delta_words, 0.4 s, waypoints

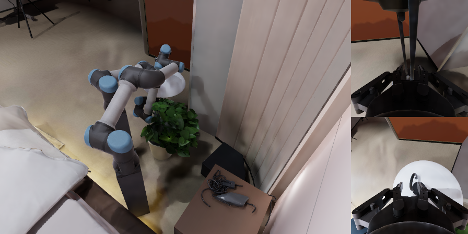R -120 1079 1686, -17 82 55, 95 29 -15, 44. L -153 1453 1649, 61 50 61, 70 1 -71, 44. Camera 1660, 0 72 70, 100 0 0

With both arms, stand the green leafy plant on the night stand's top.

R right 2 up 33 near 58 ccw 6 tipright 3 close 1 L left 40 down 17 near 47 tipnear 9 cw 2 tipright 7 open 1
